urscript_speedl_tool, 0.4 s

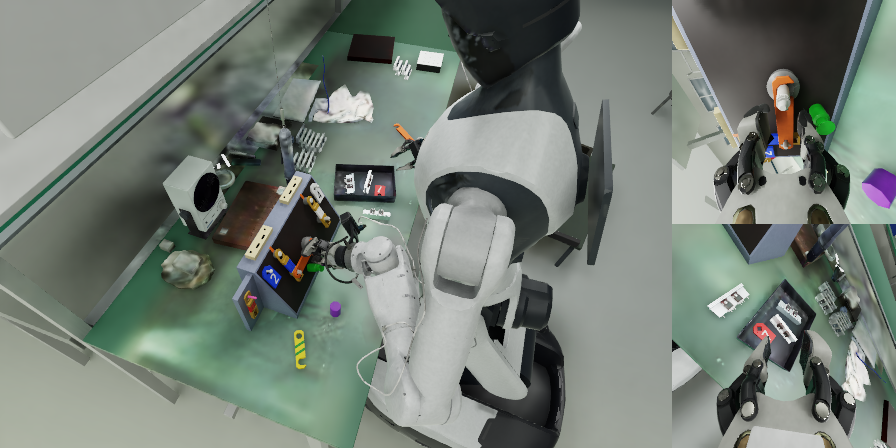R 198 850 928, -85 52 -10, -41 -54 74, 42. L -71 877 584, -75 50 42, 47 86 -19, 36. Camera 995, 0 79 62, 100 0 0

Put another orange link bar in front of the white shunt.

speedl(in_tool([-0.015, 0.033, -0.113, -0.10, 0.17, 0.24]), a=5) # right
rq_move(164) # right
speedl(in_tool([0.005, 0.002, -0.036, 0.00, 0.00, 0.00]), a=5) # left
rq_move(178) # left
